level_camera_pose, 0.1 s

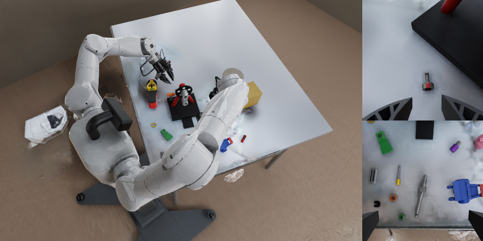R 127 865 498, -17 98 14, 95 12 30, 89. L -63 1121 937, 52 81 -26, -49 4 -87, 38. Camera 1199, 0 86 51, 100 0 0
R532716374483598514595512530089 L484780484552581474451504413038

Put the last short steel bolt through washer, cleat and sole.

R532716375483598514595512530089 L483783485555578470454499411039
